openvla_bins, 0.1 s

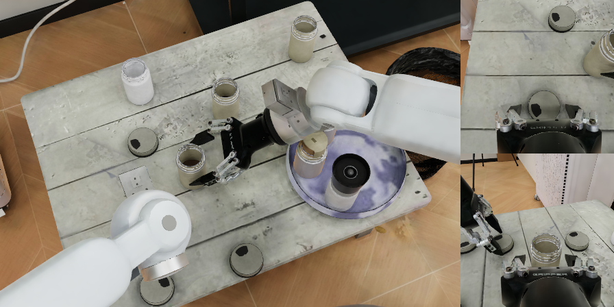R -70 20 999, -81 36 47, -14 -88 45, 70. L -133 140 984, -14 15 98, 92 -34 19, 77. Camera 1265, 0 -46 -89

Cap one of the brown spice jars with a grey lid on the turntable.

128 128 129 128 128 128 168 128 128 128 128 128 127 185
